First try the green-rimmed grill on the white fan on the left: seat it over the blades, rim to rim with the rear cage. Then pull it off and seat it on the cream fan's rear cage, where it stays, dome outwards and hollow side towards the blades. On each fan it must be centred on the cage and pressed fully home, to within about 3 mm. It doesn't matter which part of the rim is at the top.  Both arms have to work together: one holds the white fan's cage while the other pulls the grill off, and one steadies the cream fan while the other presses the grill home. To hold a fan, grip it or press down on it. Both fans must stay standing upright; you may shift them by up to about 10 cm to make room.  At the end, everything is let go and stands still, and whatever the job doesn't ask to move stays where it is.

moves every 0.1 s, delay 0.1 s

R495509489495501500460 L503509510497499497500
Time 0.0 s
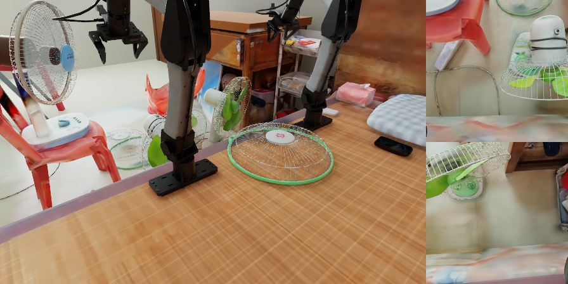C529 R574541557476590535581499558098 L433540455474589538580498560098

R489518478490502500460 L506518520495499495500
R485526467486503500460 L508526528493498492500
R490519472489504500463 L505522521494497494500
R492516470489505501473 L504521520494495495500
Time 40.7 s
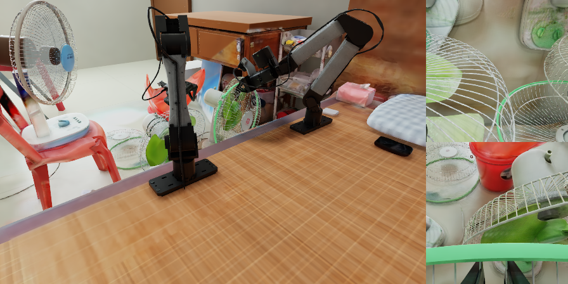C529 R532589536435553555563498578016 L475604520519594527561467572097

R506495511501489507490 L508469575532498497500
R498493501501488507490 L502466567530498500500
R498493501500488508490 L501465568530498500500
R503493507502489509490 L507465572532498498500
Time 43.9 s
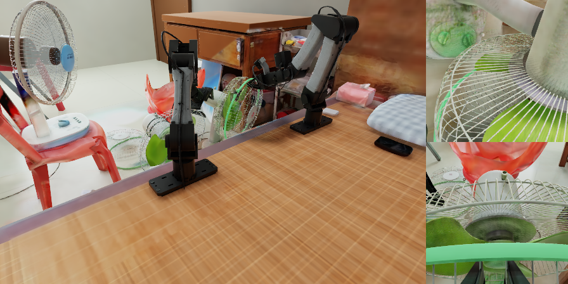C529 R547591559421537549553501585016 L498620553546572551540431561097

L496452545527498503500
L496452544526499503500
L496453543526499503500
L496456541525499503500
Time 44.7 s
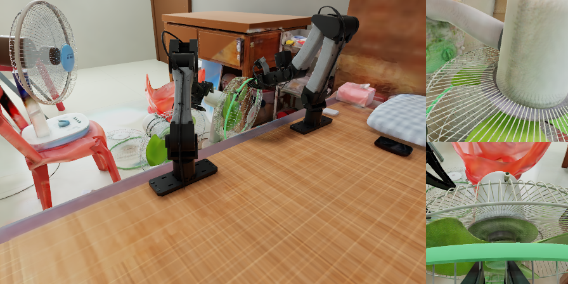C529 R546591559421537548552501585016 L498613559545566560540425553097

L498481516511499501500
L498484512509500501500
L499487509507500500500
L499490506505500500500
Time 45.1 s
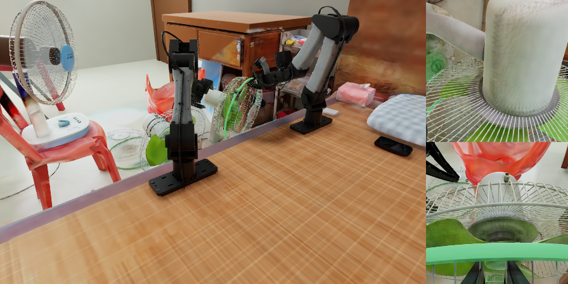C529 R546591559421537548552501585016 L498610563544561566540421547097

L500493504
L500495501
L500497500
L500498499
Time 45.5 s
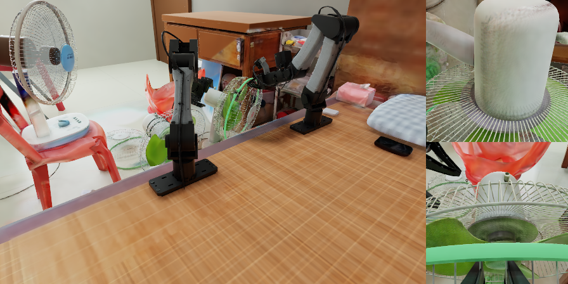C529 R546591559421537548552501585016 L497609564544559567541420544097

L500498499
L500498499
L500498499
L500498499
L500498499
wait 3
L508498512502496502500
L515498525504492504500
L515498524504493504500
L514514525503491505500
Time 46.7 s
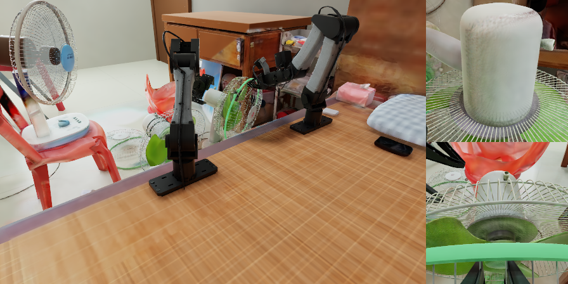C529 R547591559421537549553501585016 L501601570540556573541418540097

L506540521500488506500
L502554523498489505500
L499556523496492504500
L497543517497494502500
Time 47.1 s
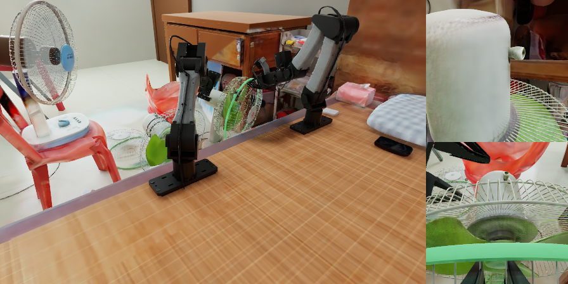C529 R547591559421537549553501585016 L505607577533555577541418541097

L500535514497496501500
L503533511496498501500
L504534510496499501500
L505541505494499501500
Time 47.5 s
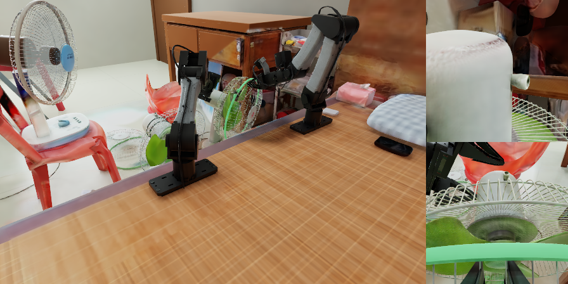C529 R547591559421537549553501585016 L505606583530553579540417540097

L505545503494500501500
L507546504495500501500
L508546502495501501500
L509547500494501501500
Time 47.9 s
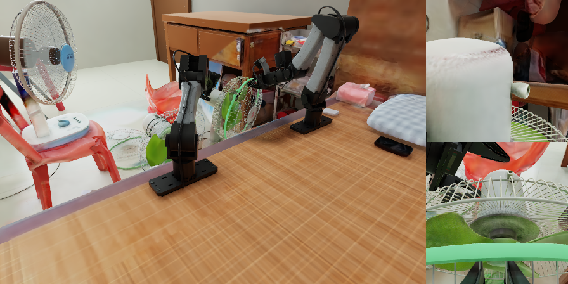C529 R547591559421537549553501585016 L504607585528553580540418540097

L510549500494501501500
L511548499494502500500
L512549499494502500500
L513549498493502500500
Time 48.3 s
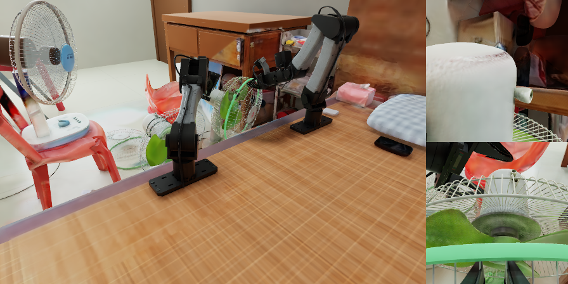C529 R547591559421537549553501585016 L503607587527553580540418540097

L514549496493503500480
L514549494493503500480
L515546493494503499489
L516540494495504499500
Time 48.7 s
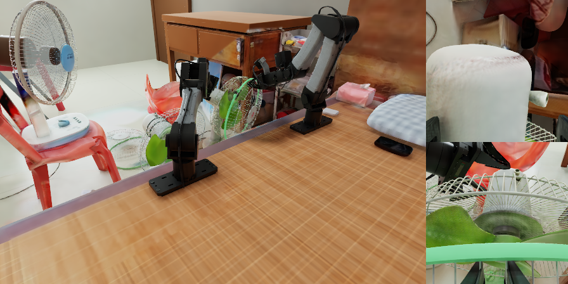C529 R547591559421537549553501585016 L503610588526554580540419542078

L516540494495504499500
L517540494495504499500
L516538494495504499500
L515535493495504499500
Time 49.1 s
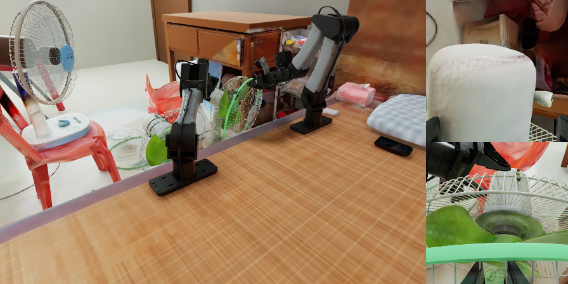C529 R547591559421537549553501585016 L503612588526554580540419542078

L513529492495503499500
L506512495497502500500
L502513493495501500500
L502512493495501500500
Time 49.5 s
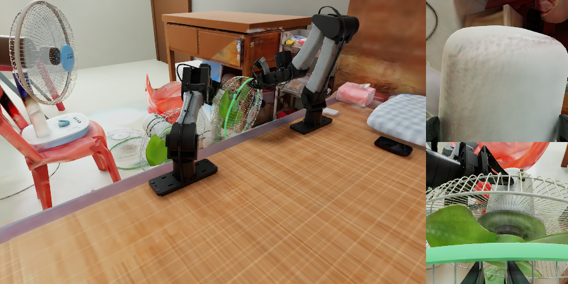C529 R547591559421537549553501585016 L506616588528554579540418541078

L502512493495501500500
L502512493495501500500
L502512493495501500500
L502512493495501500500
L502512493495501500500
L502512493495501500500
L502512493495501500500
R500500501500502500490 L500506497498502501520
R500500502500503500490 L499502501501503502520
R500500503500504500490 L497494504504503503511
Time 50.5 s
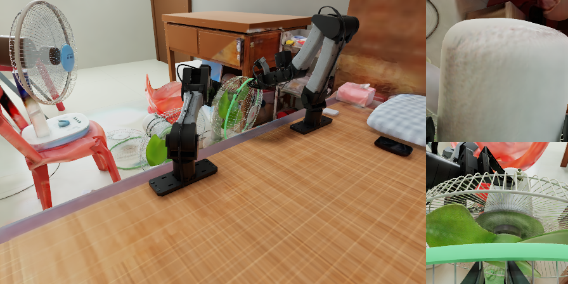C529 R547591559421537549553501585016 L508618587530555578540418542092

R500500503499505501490 L488488507508502502500
R499500503499505502490 L483489508510501501500
R499500503499506502490 L483490509511501498500
R499500504500506502490 L483490509511500497500
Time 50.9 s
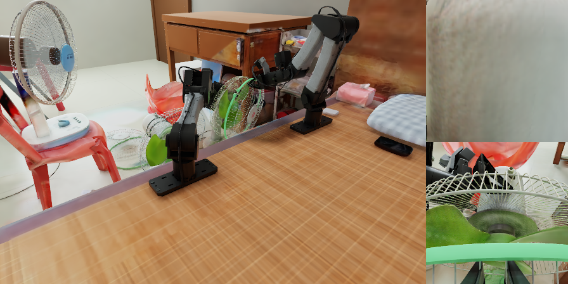C529 R547591561424538553558501581016 L511620588536549579542416534098

R499501503499507502490 L483490510508499497500
R500502503499507502490 L483491511507498497500
R500504501499505501490 L483490511505497498500
R501505500499503501490 L483490509503496500500
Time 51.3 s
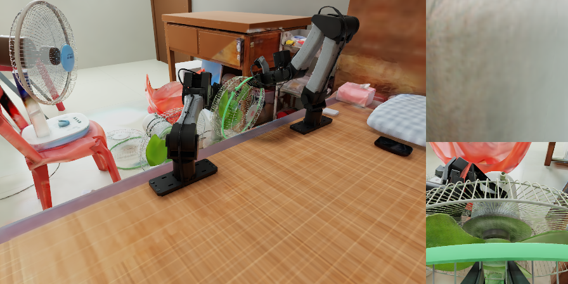C529 R547590562427536558562501578016 L512621589540543581539412527098

R500506499 L482490508502496500500
R500506498 L482490507501495501500
R500506498 L482489507501495501486
R500505497 L481489506501495501486
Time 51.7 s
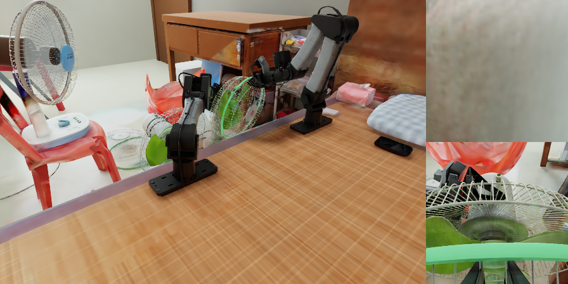C529 R548591563428536559564502577016 L513621590541541582539411526096

R499503498 L481490505500495501489
L481489505500495501489
L481490505500495501489
L481490505500495501490
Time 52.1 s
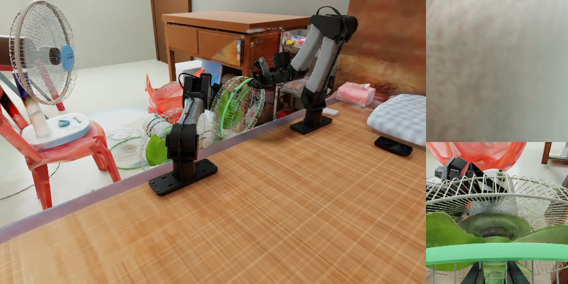C529 R547591562427536558563503577016 L513621590541541581539411526096

L484490504500496501490
L487490504501496501490
L487490503501497501490
L488491503500497501490
L488491503500497501490
L488491503501497501490
L489491503501497501490
L490492503500497501490
L490492503501497501490
L491492503501497501490
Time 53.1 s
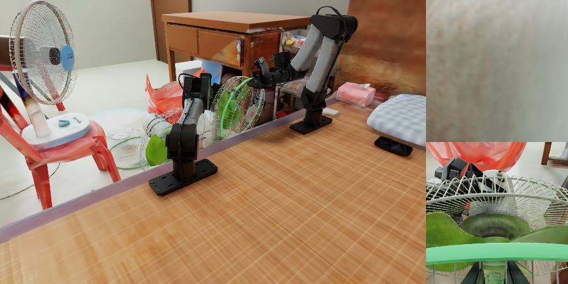C529 R547591562427536559564502577016 L512621590541542581539411526096

L492492503
L493493503
L493493503
L493493503
L493493502
L494493502
L495494502
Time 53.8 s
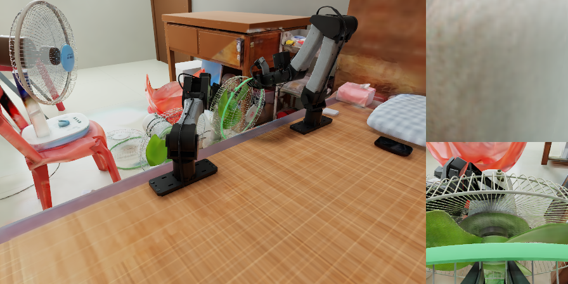C529 R547591562427536559564502577016 L511621590540542581538412527096

L497494502
L499495502
L501495502
L501495502
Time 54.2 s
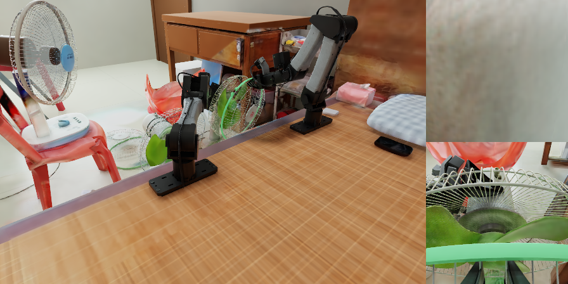C529 R547591562427536559564502577016 L510621590539543582538412528096

L501495502
L501495502
L501495502
L501495502
L501496502
L501496502
L501496502
L501496502
R490499503 L500498501501500501490
R482498506500498500490 L500499501
R477495508 L500500500500500500490
R482488512
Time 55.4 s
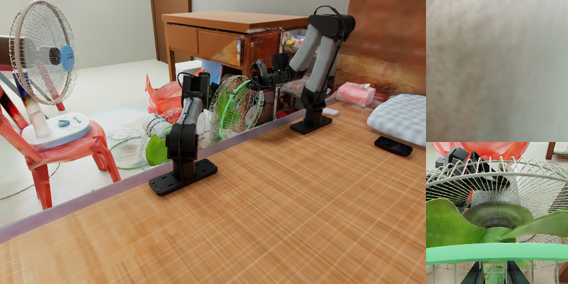C529 R544594561427540555561503579016 L510621590539543582538412528096

R485483515504501502490
R488486515503502502490
R488488514502502502490
R490489513 L500501500
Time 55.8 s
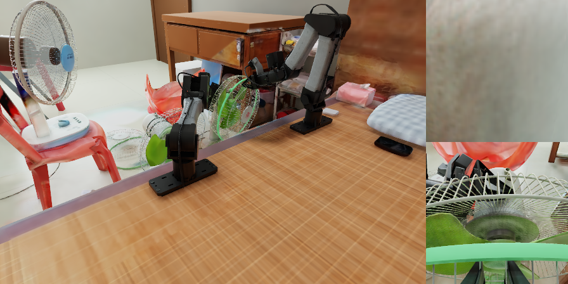C529 R540592564427539556561502579016 L510621590539543582538412528096

R491488512 L501501500
R491488511502501502490 L501502500
R491487510502501502490 L501502499
R491487510502501503490 L502503499
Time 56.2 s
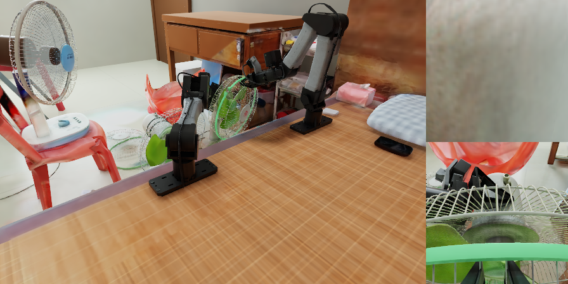C529 R538591565427538556561502579016 L510621590539543582538412528096

R492488510502501503490 L502503499
R493489509502501502490 L502502499
R495489508 L502503499
R495489507502501502490 L502503500
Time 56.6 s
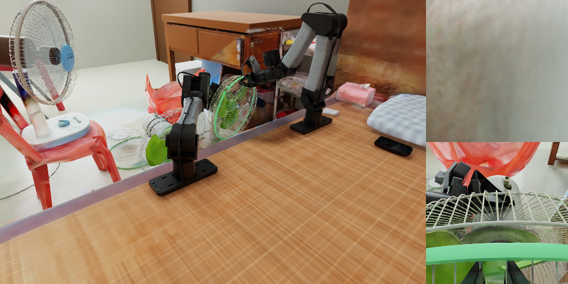C529 R537591566427538556562502579016 L510621590539543582538412528096

R495489507502501503490 L502502500
R495489507502500503490 L502502500
R496490506 L502502500
R497492503 L502502500
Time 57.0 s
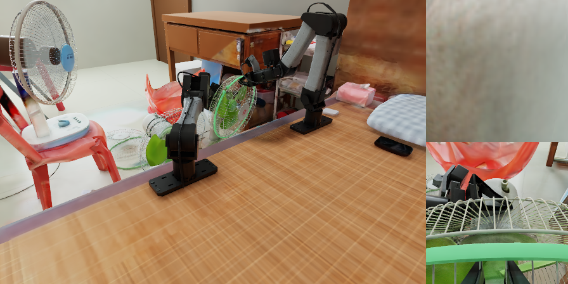C529 R537590567427538557562502578016 L510621590539543582538412528096

R497492502 L502502500
R497492502 L501502500
R497492502 L501502500
R498492502 L501502500
R498493502 L502502500
R498493501 L502502500
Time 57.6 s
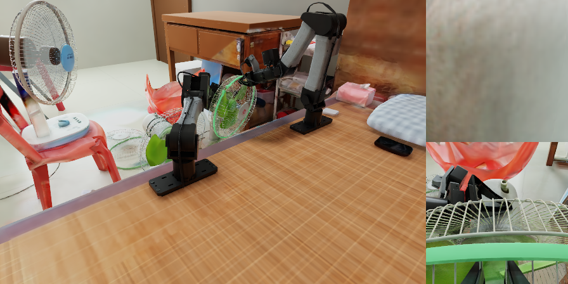C529 R537590568427538557562503578016 L510621590538543582538412528096

R498494501 L502502500
R498494500 L502502499
R498494500 L503502499
R498494500 L503502499
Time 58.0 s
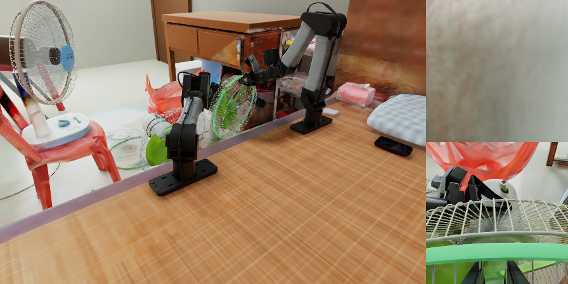C529 R537590568427538557562503578016 L510621590537543582538412529096

R498494500 L502502499
R498494500 L502502499
R498495500 L502502499
R498495500 L502502499
R498495500 L502502499
R498495500 L502502499
R498495500 L502502499
R498495500 L502502499
R498495500 L502502499
R499495500 L502502500
R498492502 L503503499
R498489504503498502490 L504504499500500500490
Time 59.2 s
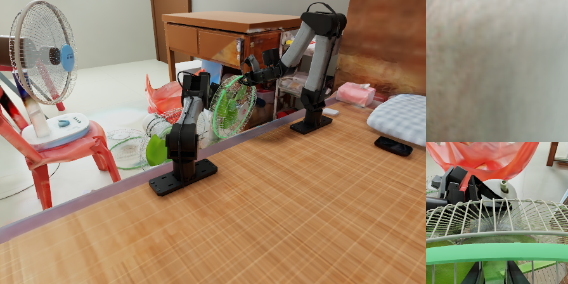C529 R537590568427538557562503578016 L509621590537543582538412529096

R497487504503498503490 L505506498
R496486505504498503490 L507507498
R495486506504499504490 L508507498
R495485507505499504490 L509508498
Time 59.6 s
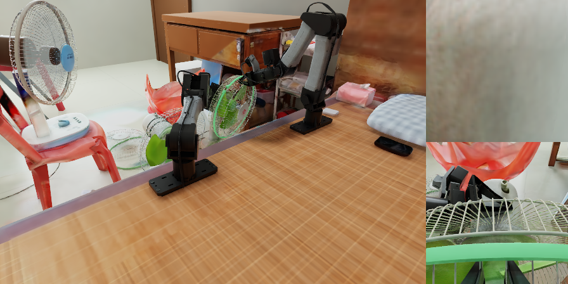C529 R537590568426538556561503579016 L509621590537543582537412529096

R494487508505499504490 L509509498
R494488508505499504490 L510509498
R494490507505499504490 L510508497
R494491507505499504490 L511508497
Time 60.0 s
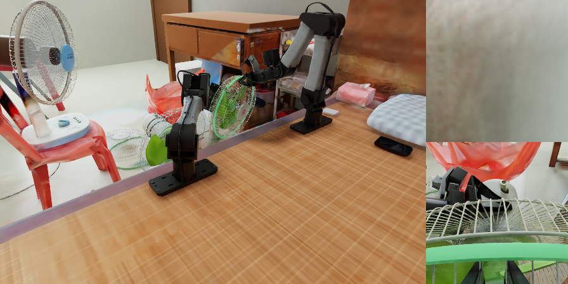C529 R537591568426537556561503579016 L509621590536542583537412528096

R494493506505500504490 L511508497
R494494506504500503490 L512507497
R495496505504500502490 L510506497
R496498504503500501490 L509505497498503500490
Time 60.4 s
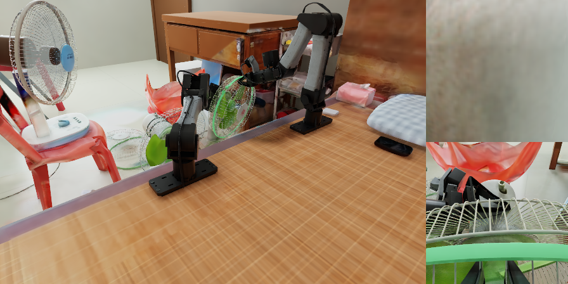C529 R536591569425536556561503580016 L508621591535541584537411528096

R497496503 L508504497498503500490
R499495502500501500490 L507503498498503500490
R499495502 L507502498498503500490
R499495502 L507503498498503500490
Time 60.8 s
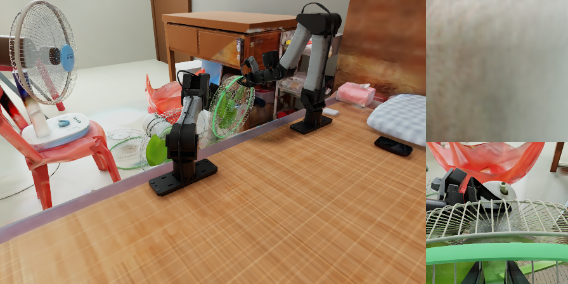C529 R536591569424535555560501580016 L508621591535541584537411528096

R499495503 L507503498498503500490
R500495502 L507502498498503500490
R500495502 L507503498498503500490
R500496502 L507503498498503500490
R500496502 L506503498498502500490
R501496501 L505503497
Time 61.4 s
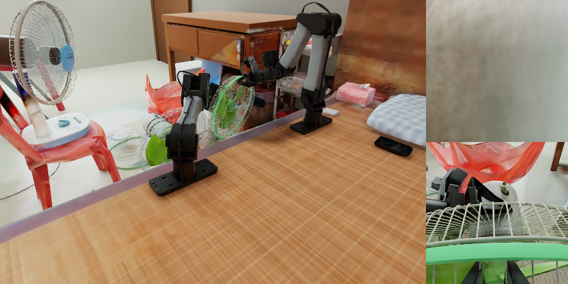C529 R535591569425536555560502580016 L508621591535542584538412528096

R501497501 L505503497
R501497501 L504503498
R501497502 L504503498
R500496502 L504503498
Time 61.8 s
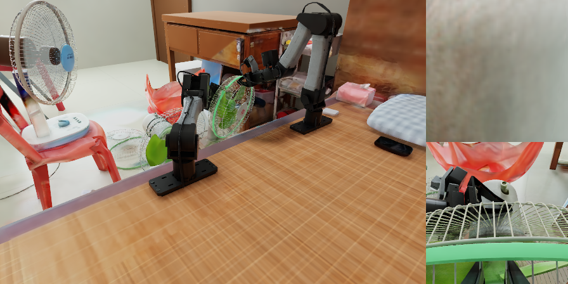C529 R536591569425536556560502580016 L508621591535542584538412528096

R500497502 L504503498
R500497502 L504503498
R500497501 L503503498
R500497502 L503503498
R500497501 L503503498
R500497501 L503503498
R500497501 L503503498
R500497501 L503503498
R500497501 L503503498
R500497501 L503503498
R499494501503498502490 L504504498
R499492502504497502490 L505505497
R498489502505497503490 L506506497498502500490
R498486502505496504490 L507507496498502500490
R497484502506496504490 L508508496497502499490
R496482502507496505490 L509509495497503499490
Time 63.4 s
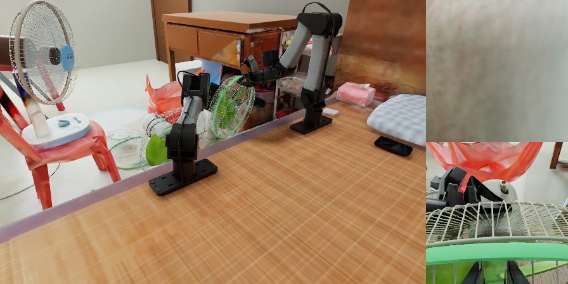C529 R536591569425537555560503580016 L508621591535542584538412528096

R494482502508496505490 L508510495497502499490
R494482503508497505490 L508511495497502500490
R494483504508497505490 L508510495497502500490
R493484504508497505490 L508510495497502500490
R493487504508497505490 L507510495497502500490
R493488504508497504490 L507509496497502500490
R493491504507497504490 L505508497
R493493504506497503490 L504507497498501500490
R494494503505497503490 L502505498
R495495502504497502490 L500503499499500500490
R495495502504497502490 L501504499
R495495502504497502490 L501504499
R495495502504497502490 L501504499
R495495502504497502490 L501504499
R495494502504497502490 L501504499
R496494502504498502490 L501504499
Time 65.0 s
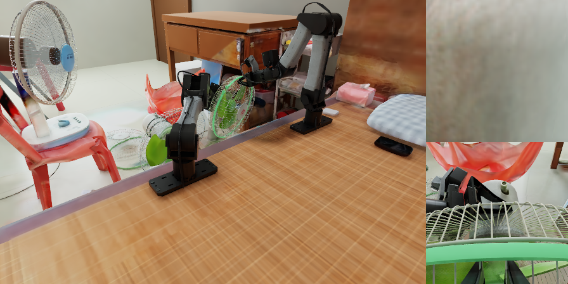C529 R536591569425536555560503580016 L508621591535542583538412528096

R496494502504498502490 L501503499
R496494502504498502490 L501503499
R496494502504498502490 L501503499
R496494502504499501490 L501503499
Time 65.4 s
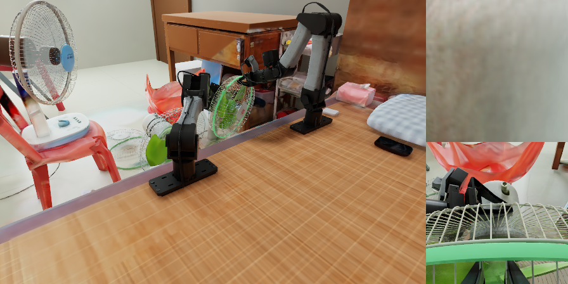C529 R536591570424536554559504580016 L508621591535542583538412528096

R496494502505499501490 L501503499
R496494501505499501490 L501503499
R496494501505499501490 L501503499
R498497501502499501490 L500502500
R499500501500500500490 L500500500
R499500501500500500514
R499500500500500500509
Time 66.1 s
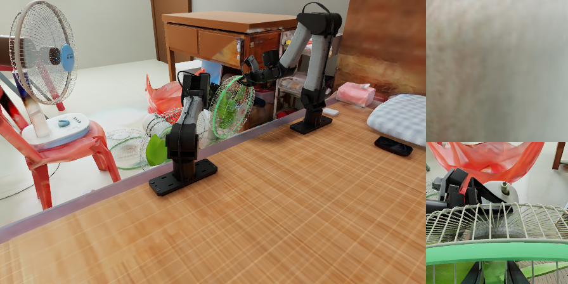C529 R536591570424536554559504580017 L508621591535542583538412528096

R499500500500500500508
R500503499500500499506
R501506498500500497505 L502500499
R501507498500500497505 L503500499
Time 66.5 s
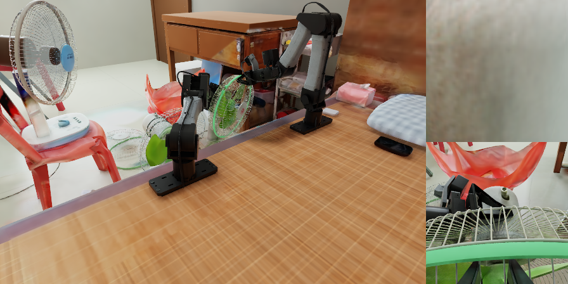C529 R535589570423534554559506581020 L508621591534542584536412530096

R502507499500500497505 L503500499
R502510498500500497505 L503500499
R503513497501500496500 L503500499
R505516496501500496500 L503500499
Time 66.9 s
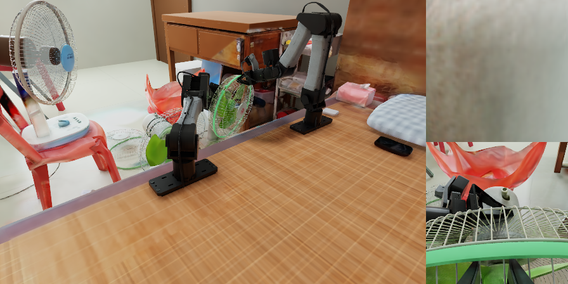C529 R535589570423533554559506581020 L508621591534542584536412530096

R506519495501500496500 L503500499
R511520491501501496500 L503500499501502502514
R516521487500501495500 L503500499501502502500
R525518481500501494500 L501498493501502502500
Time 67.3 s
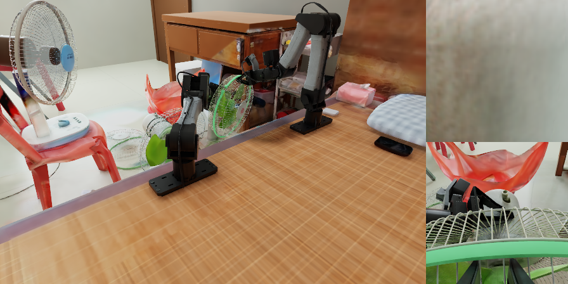C529 R536589570422531554558506581021 L508622591534543583539413529097

R532514477499501494500 L497494489
R538506472499502493500 L490487483501499497500
R545518467493502489500 L486483480501499495500
R541556469482504483500 L486484487502499495500
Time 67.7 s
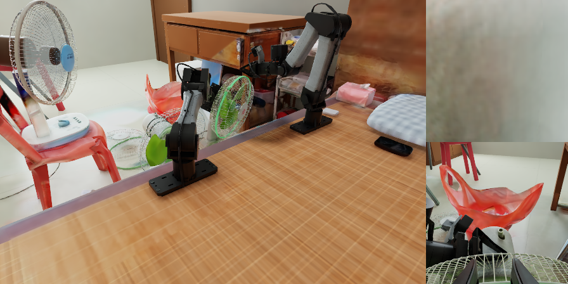C529 R539571567418511556556497583024 L508621586534546582543415530098

R530584476473504479500 L487486496503499494500
R520600482469504478500 L487487503504498494500
R519600483469505478500 L487487504504498494500
R519596484470505479500 L487487504504498495500
